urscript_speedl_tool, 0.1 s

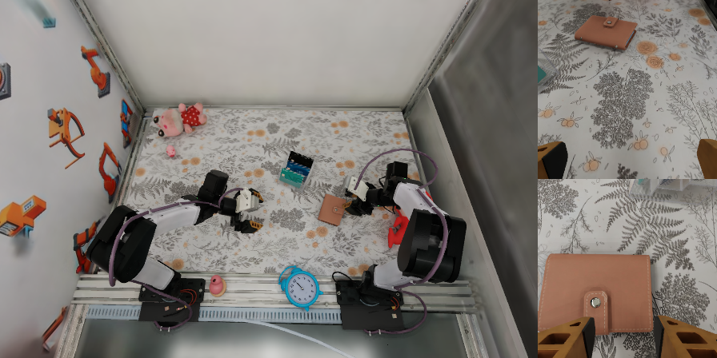R 256 879 400, -61 75 27, 35 -4 93, 38. L -42 858 348, 88 47 -1, -1 0 -100, 80. Camera 946, -1 87 48, 100 1 0

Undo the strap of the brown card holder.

speedl(in_tool([0.001, 0.002, 0.003, -0.01, -0.02, -0.02]), a=5) # right
rq_move(156) # right
speedl(in_tool([-0.003, -0.003, 0.008, 0.00, 0.00, 0.00]), a=5) # left
rq_move(37) # left
